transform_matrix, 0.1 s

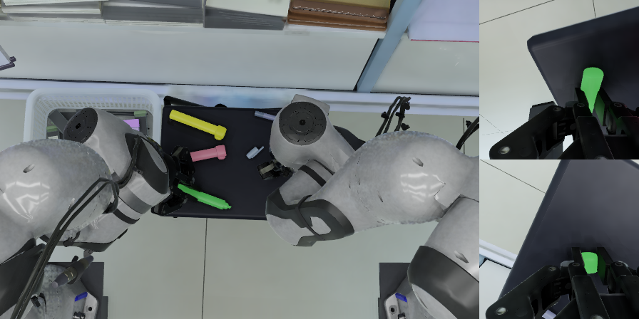R 255 -94 -243, 0 0 -100, -40 92 0, 21. L 205 94 -240, -15 -43 -89, 94 -35 0, 17. Camera -3 -18 1145, 19 1 -98, 0 -100 -1
right matrix: -0.916 -0.402 -0.005 0.255 -0.402 0.916 0.000 -0.094 0.004 0.002 -1.000 -0.243; gripper: 0.021
left matrix: 0.309 0.938 -0.154 0.205 0.837 -0.345 -0.425 0.094 -0.452 0.003 -0.892 -0.240; gripper: 0.017

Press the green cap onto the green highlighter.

right matrix: -0.913 -0.408 -0.004 0.254 -0.408 0.913 -0.001 -0.095 0.004 0.001 -1.000 -0.228; gripper: 0.000
left matrix: 0.307 0.939 -0.154 0.207 0.837 -0.343 -0.425 0.094 -0.452 0.002 -0.892 -0.224; gripper: 0.000
